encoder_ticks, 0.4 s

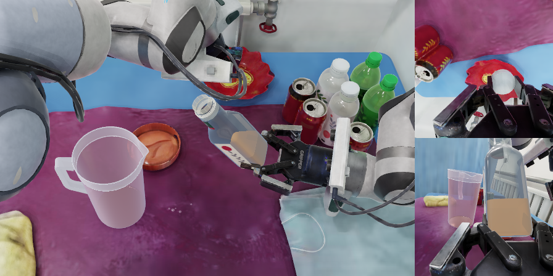R joints -13 26 1 -139 93 93 4, 473 -128 154, 27 96 -1, 95 -26 18, 60. L joints -14 38 -16 -92 3 151 -14, 686 -80 153, 26 -28 -92, 26 94 -22, 39. Camera 4 -3 849, 58 -5 -81, -3 -100 4
1902,2345,2064,462,3112,3103,2091,60,1886,2482,1861,1005,2082,3760,1886,39

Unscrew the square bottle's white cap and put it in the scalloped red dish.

1902,2345,2064,462,3112,3103,2091,20,1831,2634,1903,1169,2158,3783,1941,0
